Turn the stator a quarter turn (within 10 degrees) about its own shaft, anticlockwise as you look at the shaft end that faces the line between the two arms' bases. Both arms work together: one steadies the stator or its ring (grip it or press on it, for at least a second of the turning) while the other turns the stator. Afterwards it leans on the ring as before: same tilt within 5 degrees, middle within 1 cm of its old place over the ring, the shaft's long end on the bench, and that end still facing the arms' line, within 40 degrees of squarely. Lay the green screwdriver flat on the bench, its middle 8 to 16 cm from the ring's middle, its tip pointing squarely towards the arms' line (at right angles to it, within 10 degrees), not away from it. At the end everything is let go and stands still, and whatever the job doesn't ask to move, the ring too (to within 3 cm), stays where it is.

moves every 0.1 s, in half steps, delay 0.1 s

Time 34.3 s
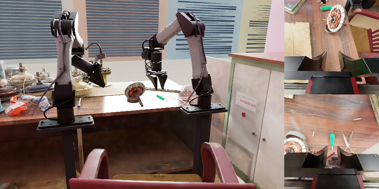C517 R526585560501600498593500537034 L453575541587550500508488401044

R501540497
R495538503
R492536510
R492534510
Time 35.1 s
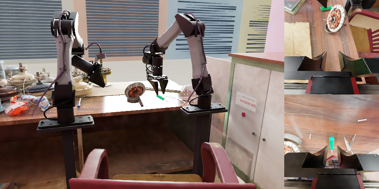C517 R527591559500600499593501537034 L453575541587550500508488401044

R496534505
R498530504
R498526504
R498524501
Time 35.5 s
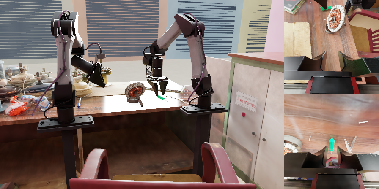C517 R527593559499600500593501537034 L453575541587550500508487401044

R498524501
R500520500
R500510500
hold
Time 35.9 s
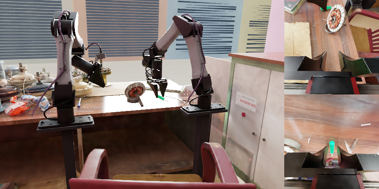C517 R527596560500600498593500537034 L453575541587550500508487401044

hold
hold
hold
R502500499499500498466
R500500500499500498466
